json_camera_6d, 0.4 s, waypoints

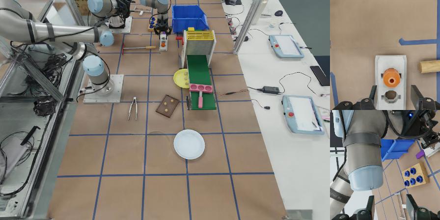R -209 -675 1119, 51 -42 75, -24 76 60, 48. L -15 -577 1375, 0 49 87, -100 -4 3, 51. Camera 998, -1 -50 -87
{"right": {"position": [-0.209, -0.675, 1.119], "rotation": [0.823, 0.489, -0.288, -0.243, 0.762, 0.600], "gripper": 0.048}, "left": {"position": [-0.015, -0.577, 1.375], "rotation": [-0.047, 0.869, -0.493, -0.999, -0.040, 0.025], "gripper": 0.051}}

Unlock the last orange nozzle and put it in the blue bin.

{"right": {"position": [-0.210, -0.675, 1.119], "rotation": [0.823, 0.489, -0.288, -0.243, 0.763, 0.600], "gripper": 0.048}, "left": {"position": [-0.015, -0.547, 1.426], "rotation": [-0.046, 0.868, -0.494, -0.999, -0.038, 0.027], "gripper": 0.052}}
